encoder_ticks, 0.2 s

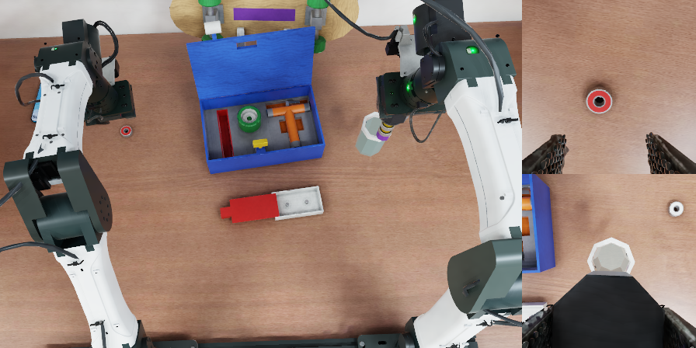R joints 3 103 105 -70 -1 0, 412 -225 226, 35 3 -94, 6 -100 -1, 56. L joints 8 133 118 -66 1 -2, 487 318 85, 17 0 -99, 16 -99 2, 51. Camera 23 20 891, 37 0 -93, -3 -100 -1
2081,3225,3238,1247,2038,2048,56,2137,3566,3396,1296,2058,2030,51

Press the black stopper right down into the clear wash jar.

2081,3225,3238,1247,2038,2048,16,2137,3580,3377,1308,2043,2037,51
